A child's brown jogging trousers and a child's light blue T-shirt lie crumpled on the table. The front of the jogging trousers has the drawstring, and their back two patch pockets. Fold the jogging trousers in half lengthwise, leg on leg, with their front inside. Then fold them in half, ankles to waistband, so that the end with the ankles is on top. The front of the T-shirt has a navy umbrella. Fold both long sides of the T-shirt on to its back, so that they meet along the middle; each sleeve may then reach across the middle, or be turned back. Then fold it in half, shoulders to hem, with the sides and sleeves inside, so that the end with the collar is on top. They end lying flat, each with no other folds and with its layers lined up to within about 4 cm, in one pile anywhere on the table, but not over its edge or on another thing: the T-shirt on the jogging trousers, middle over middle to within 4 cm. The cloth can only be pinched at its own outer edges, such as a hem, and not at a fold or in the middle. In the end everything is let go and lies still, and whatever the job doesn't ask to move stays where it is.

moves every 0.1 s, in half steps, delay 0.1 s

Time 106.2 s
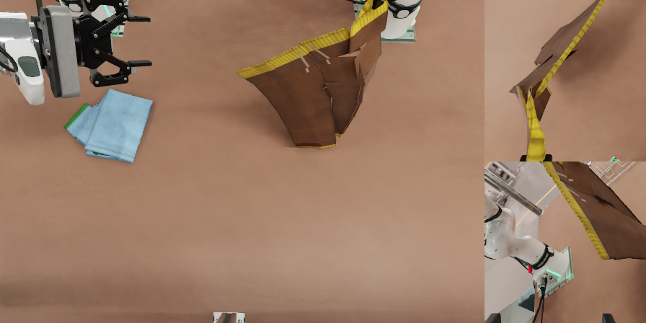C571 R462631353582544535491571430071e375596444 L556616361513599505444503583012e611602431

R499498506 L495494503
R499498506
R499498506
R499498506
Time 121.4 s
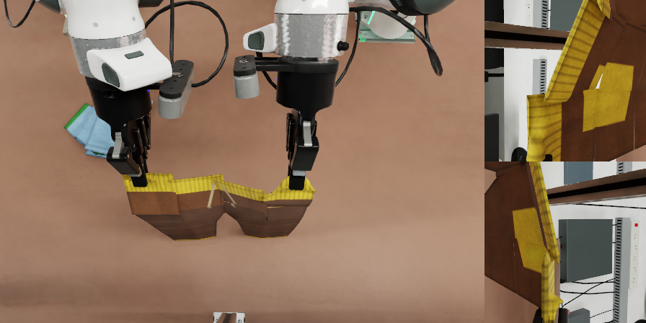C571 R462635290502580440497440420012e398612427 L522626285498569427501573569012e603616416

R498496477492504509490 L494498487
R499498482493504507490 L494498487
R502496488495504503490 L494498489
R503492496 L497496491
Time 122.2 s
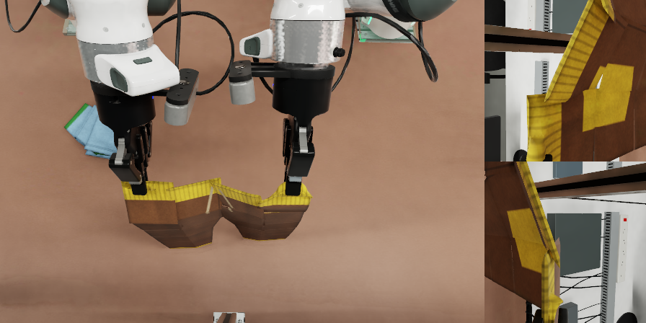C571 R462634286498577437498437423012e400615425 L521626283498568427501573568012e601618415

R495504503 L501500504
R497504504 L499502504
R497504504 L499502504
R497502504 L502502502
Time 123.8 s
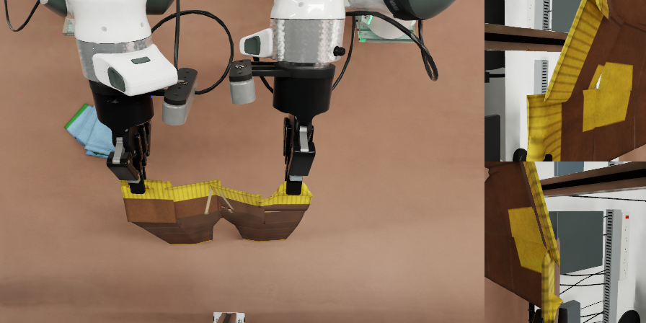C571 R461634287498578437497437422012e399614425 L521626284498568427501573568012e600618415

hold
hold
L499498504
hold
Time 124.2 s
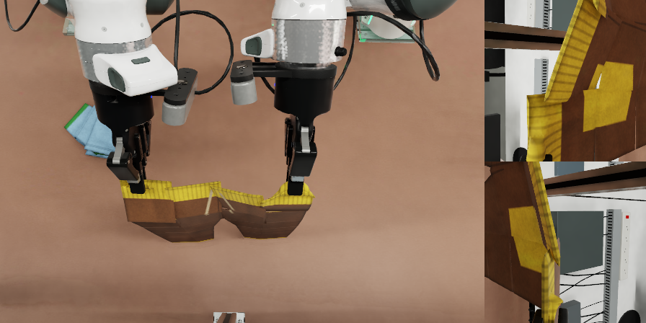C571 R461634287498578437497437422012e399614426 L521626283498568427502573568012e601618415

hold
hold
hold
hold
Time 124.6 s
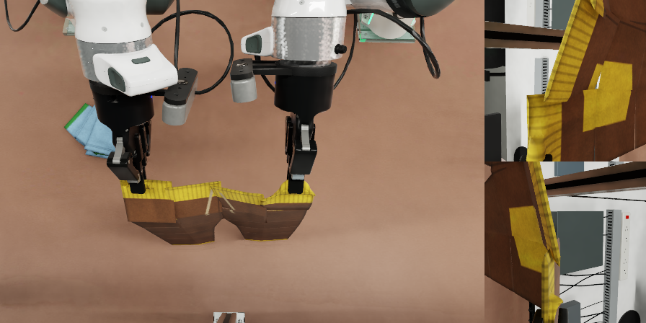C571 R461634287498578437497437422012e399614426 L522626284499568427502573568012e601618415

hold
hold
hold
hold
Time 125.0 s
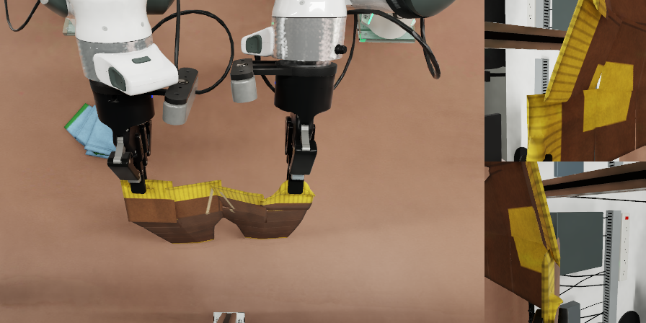C571 R462634287498578437497437422012e399614426 L521626284498568427502573568012e601618415

hold
hold
hold
hold
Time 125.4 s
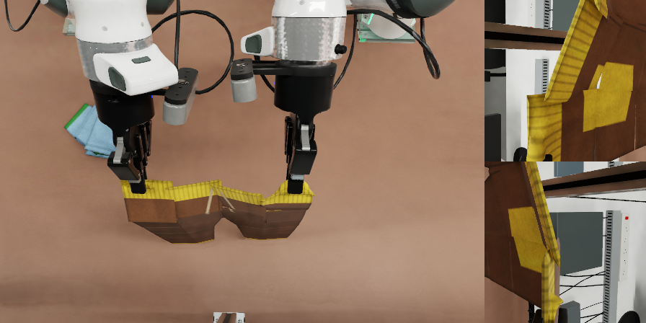C571 R462634287498578437497437422012e399614426 L521626284498568427501573568012e601618415

hold
hold
hold
hold
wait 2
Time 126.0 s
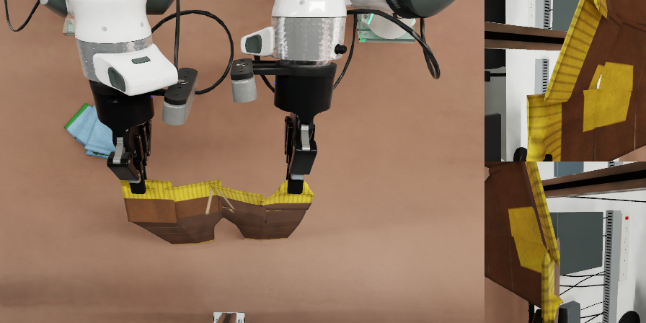C571 R461634287498578437497437422012e399614425 L521626284498568427501573568012e601618415

hold
hold
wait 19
Le490492515
Le477488527
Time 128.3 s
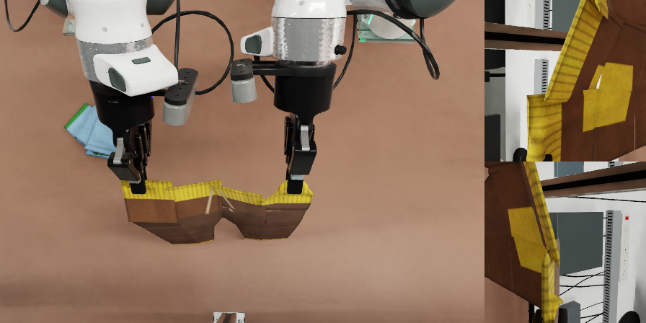C571 R462634287498578437497437422012e399614425 L521626284497569427501573569012e601618416

L504494499e465484539
L508484503495500493490e458482548
L505480509497500495490
L505484509
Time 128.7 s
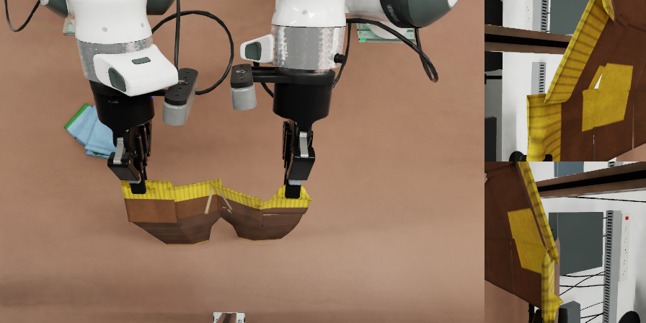C571 R462634287498578437497437422012e399614425 L521627283497569427501573569012e597617419

L503494505
L506502499
L505504497
hold
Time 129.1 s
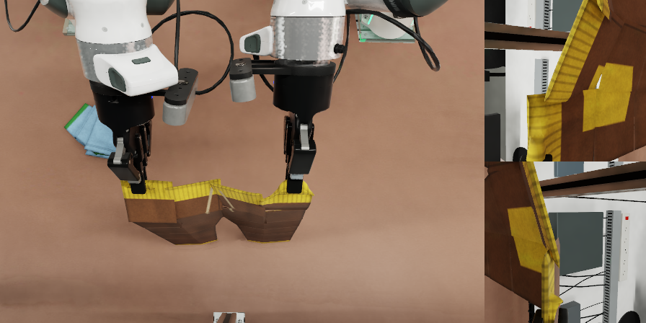C571 R462634287498578437497437422012e399614425 L521626284498568427501573568012e595615421

L495498503
L493496505
L493496505
L495498503
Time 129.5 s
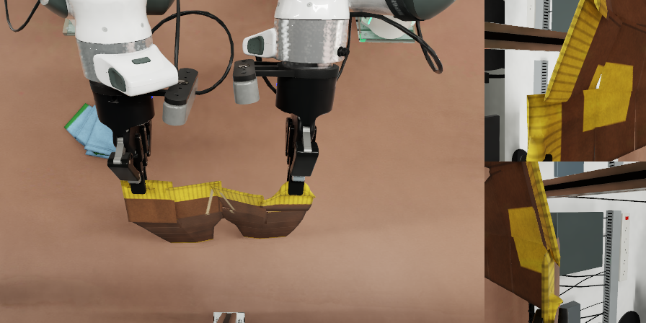C571 R462634287498578437497437422012e399614425 L521626284497568427501573568012e595615422

hold
hold
hold
hold
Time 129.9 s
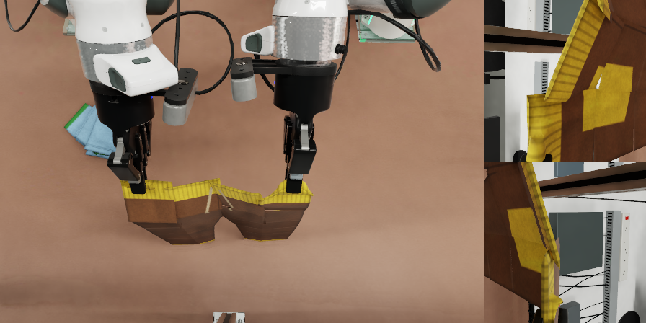C571 R462634287498578437497437422012e399614425 L521626284497568427501573568012e595615422

hold
R500500502 L500504500
R499502504 L500506502
R500506510 L501510508
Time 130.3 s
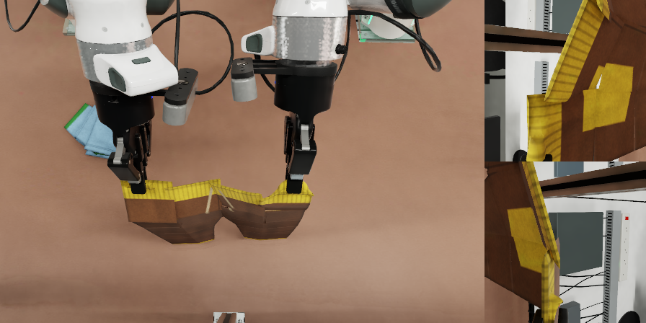C571 R462634287498578437497437422012e399614425 L521626284497568427501573568012e595615422

R499512516 L502514514
R498520526 L500520522
R496526536 L501522529
R495528554 L502526539
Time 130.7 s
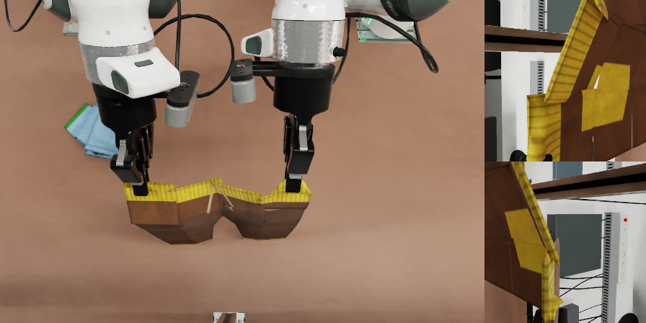C571 R462636286498577436497436423012e399614426 L521628285497569428502572569012e596613423

R493526568 L504528549
R492524586 L508526562
R490524598 L511522573494496499490
R488524612 L513518583492496499490
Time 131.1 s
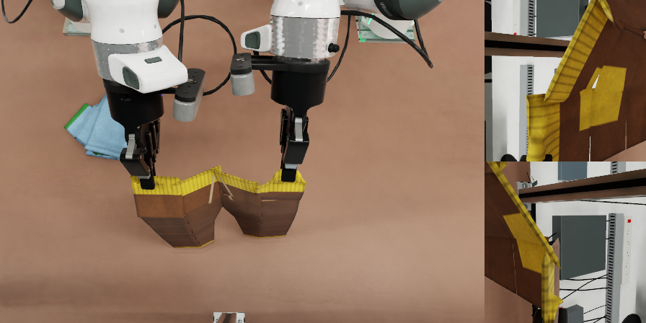C571 R464639291498577436497436423012e397609430 L520633292496571429502571571012e599608428

R484526621 L514516591492496499490
R484526627 L515516598492498499490
R483528631 L514516602492498499490
R481522604 L514508573492498499490
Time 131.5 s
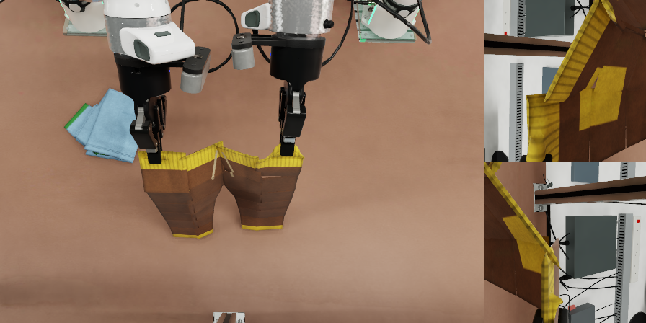C571 R465642303498577436497436423012e393602439 L521637304496571430501571571012e604601438

R479526602 L512510575490498498490
R479530602 L508514574490498498490
R480526584 L503512557490500498490
R483532592498500500490 L502518565490500500490
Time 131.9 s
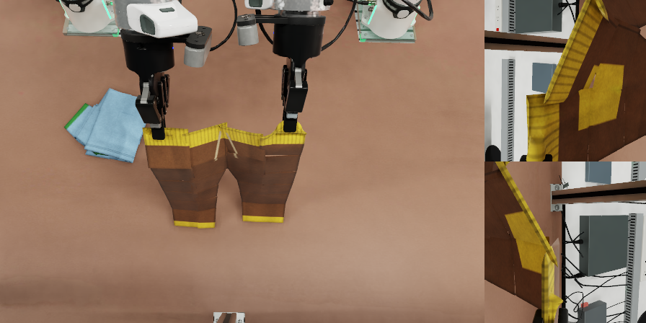C571 R465645315498577437498437423012e388597447 L522640315497571430501570571012e609597446

R484534597494500499490 L501520571488500500490
R484530587 L501516559488500500490
R483538594496500499490 L499520567486500500490
R480540598494500501490 L499522571486500502490
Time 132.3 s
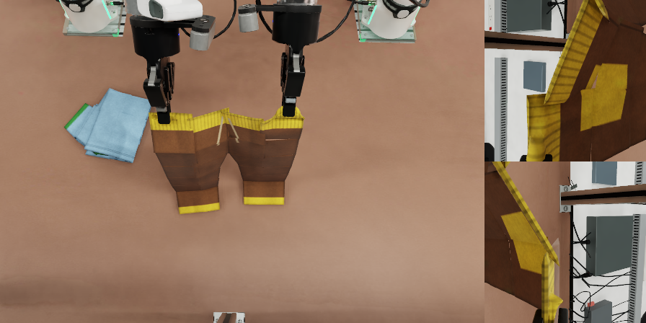C571 R466650324498576435498435424012e384595453 L523645325498570429501571570012e613594452

R478534584 L499516559486500502490
R479538590496500499490 L498520564488502502490
R480540596494500499490 L499522571486502502490
R479532582 L497514556486502502490
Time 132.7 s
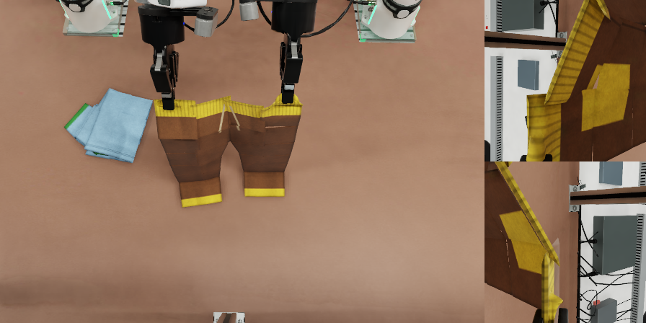C571 R466655334498574433498433426012e380593458 L523650334498569428501572569012e616593457

R480536588494500499490 L498518564486502502490
R479538592494500499490 L497522568486502502490
R479532578 L495514556488502502490
R478538584494500499490 L494520560488502502490
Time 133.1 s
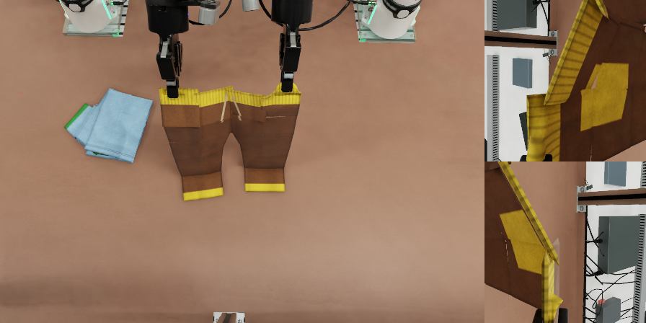C571 R466661344498572430498430428012e377592463 L524656344499568426501574568012e619592462

R478542584492500499490 L494524562486502502490
R477540579492502499490 L495522558486502502490
R479546582494502499490 L494532564486502502490
R479550582494500499490 L494536564485504504490
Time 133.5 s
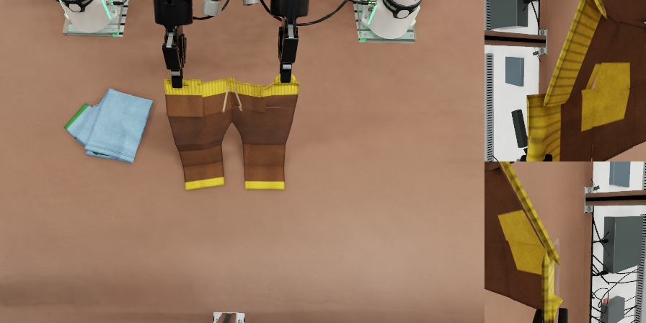C571 R467668353498570428498428430012e375591467 L524663353499566425501575566012e621591466

R477552581494500499490 L493540566485504504490
R476556583492500499490 L493544568485504504490
R476556583492500499490 L493544570485504504490
R476556583492500499490 L491544569485504504490
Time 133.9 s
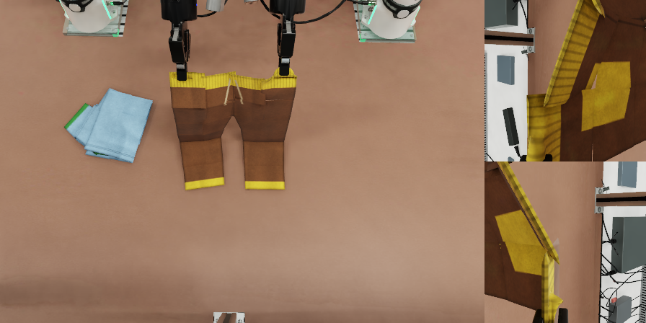C571 R467676362498568426498426432012e374591469 L525673363499565424501576565012e623591469

R477554581492500499490 L491542569485504504490
R475554579492502499490 L491542567485504504490
R473552579492502501490 L493540566485502504490
R471552576492502501490 L493540566483502503490
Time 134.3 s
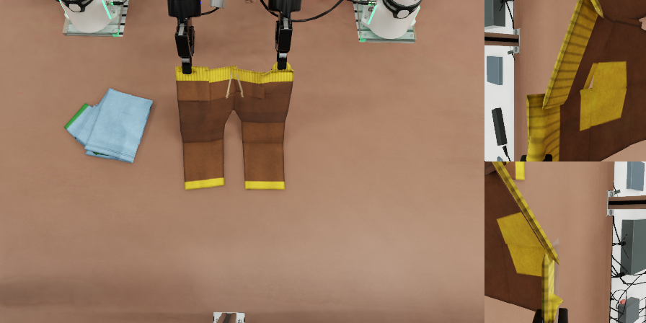C571 R468686373499566425498425434012e374591471 L525683374499564423501577563012e623591471

R472550574489502502490 L491540565483504503490
R470550572489504502490 L487540565483504503490
R472552570489504502490 L486542565485504504490
R475554569489504502490 L484544564485504504490
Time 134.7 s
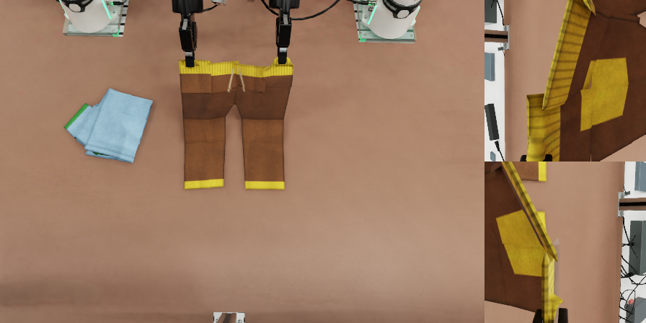C571 R468695384499564423498423436012e375591472 L527693385500561421501579561012e622591473

R477558567489504502490 L480548564487506504490
R479562566489504502490 L476554563487506504490
R482564564489504502490 L473558565487506504490
R484564562489502502490 L469560564489506504490
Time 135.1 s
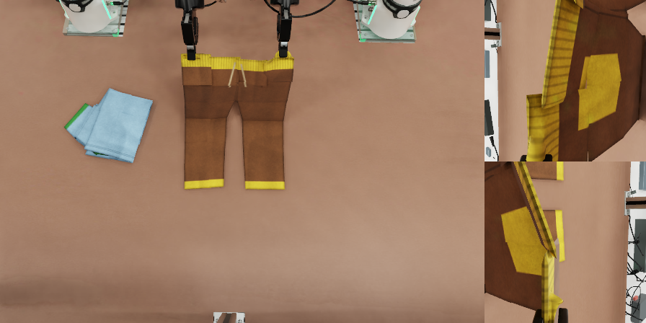C571 R467704394499561421498421439012e377591473 L529702395500558419501581558012e620591473

R484564562489502504490 L467562566489506506490
R484564560489502504490 L467562566489506506490
R482564560489504504490 L467562566489506506490
R484564560489502502490 L467564568489506506490
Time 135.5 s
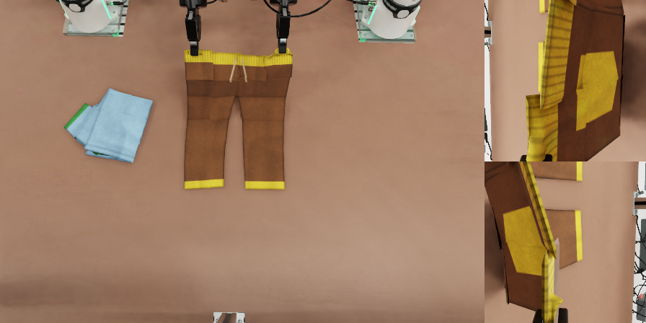C571 R468713404499558419498419442012e383592471 L530712405501556417501583556012e615592471

R484564560488502502490 L464566569491508507490
R484564558488502502490 L463566569491508507490
R484564558488502502490 L462568571493508507490
R487564557488502502490 L460570571492506509490
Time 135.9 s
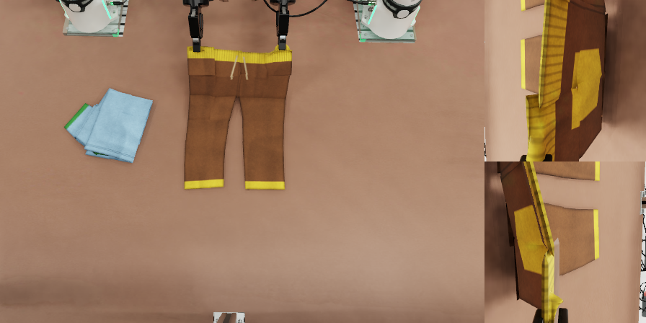C571 R467723414499556417498417444012e391594468 L531722415501553416502584553012e607594467

R489562555488502502490 L454570572492506509490
R494566552489502502490 L450574569494506509490
R494572550491502503490 L448580569496508510490
R495570546491502503490 L449580563497506508490
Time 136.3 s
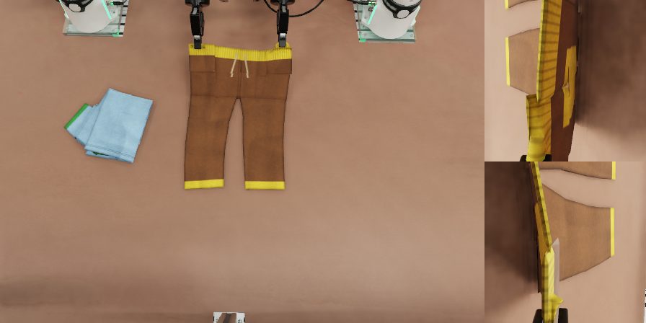C571 R467733423499553415498415447012e401598466 L532731424501551414503586551012e596598464

R493554531493502503490 L452564549499506508490
R494546525493502503490 L453556543498506510490
R493538517493502503490 L452550537498506510490
R493532515492500501490 L452542533498506512490
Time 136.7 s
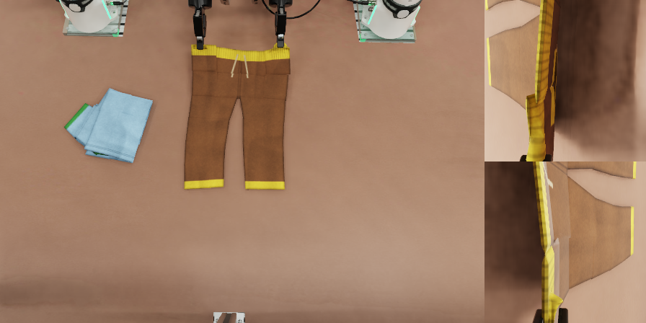C571 R467742430498553415498415447012e411604463 L532741431502550414503586550012e586604461

R492528513492500501490 L452538531498506510490
R490524511494500501490 L453534527500506510490
R489518508493500503490 L454530523500506510490
R489512504493500503490 L456528521500506512490
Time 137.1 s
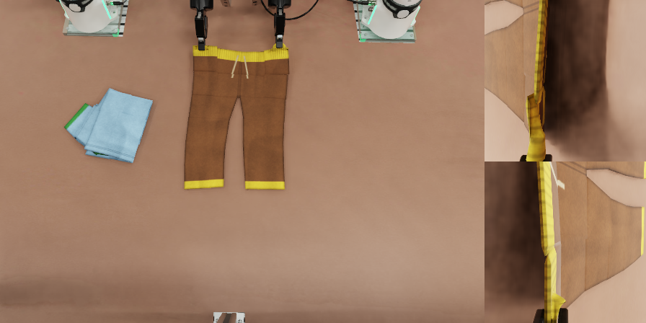C571 R467747433497553415498415447012e416607462 L532746434502550414504586550012e581607460

R489510502492500501490 L456526519498506512490
R489510502492500501490 L456524521498506512490
R489510504492500501490 L456524521498506512490
R490506500492500501490 L456520519498506510490
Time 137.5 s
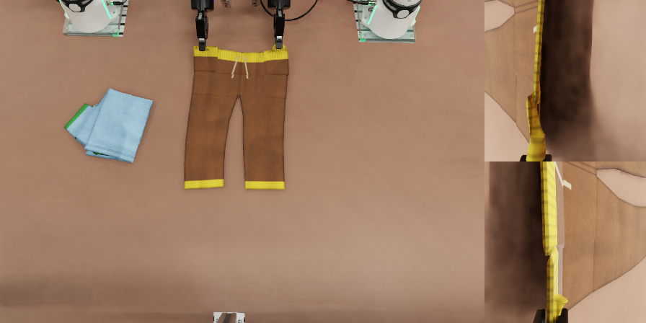C571 R468750434497553415498415447012e418609462 L532748435502550414503586550012e578609459

R488500498492500501490 L457516515498506510490
R489496494492500501490 L457512513500506510490
R487494492491498503490 L458510511500506512490
R487492492491498503490 L458508511500508512490
